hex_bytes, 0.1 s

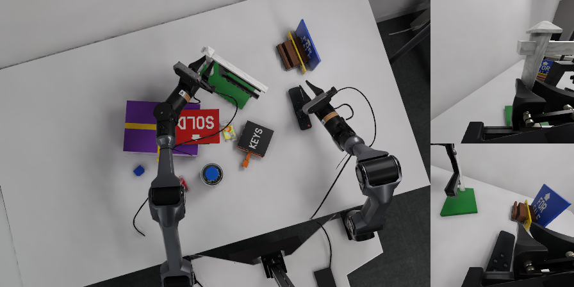R 285 1399 333, -47 34 82, 81 -21 55, 19. L -28 1311 393, 58 16 80, 81 0 -58, 21. Camera 1470, -1 99 10, 100 1 0

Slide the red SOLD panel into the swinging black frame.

8607757E986283173ECBA800800800800800800EB3
